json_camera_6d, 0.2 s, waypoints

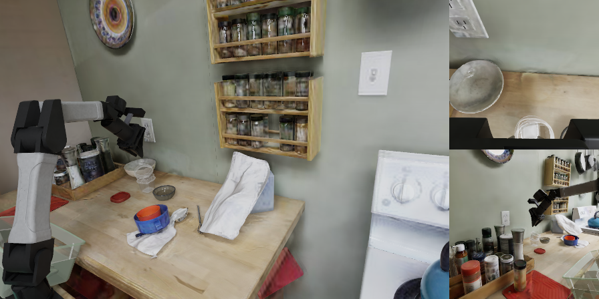R -343 22 1030, 35 44 83, 89 11 -44, 29. Camera 494, -8 -94 -33
{"arm": {"position": [-0.343, 0.022, 1.030], "rotation": [0.286, -0.892, 0.350, 0.891, 0.113, -0.440], "gripper": 0.029}}

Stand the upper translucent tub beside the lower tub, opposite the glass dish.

{"arm": {"position": [-0.351, 0.049, 1.033], "rotation": [0.265, -0.920, 0.289, 0.928, 0.162, -0.335], "gripper": 0.025}}
